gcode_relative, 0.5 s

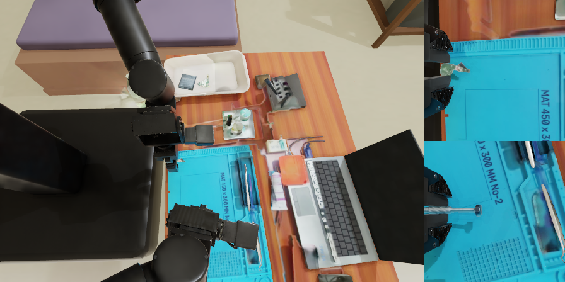R 306 -191 57, 2 0 -100, -23 -97 0, 10. L 220 10 64, -1 0 -100, 5 -100 0, 19. Camera 335 -202 714, 1 39 -92, 100 -3 0

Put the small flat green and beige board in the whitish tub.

T1 G91 G1 X37.9 Y-16.2 Z1.7 A1.3 B-2.1 C-19.6 S0.0
T2 G91 G1 X21.6 Y65.6 Z15.3 A-0.2 B-0.1 C-7.8 S12.7
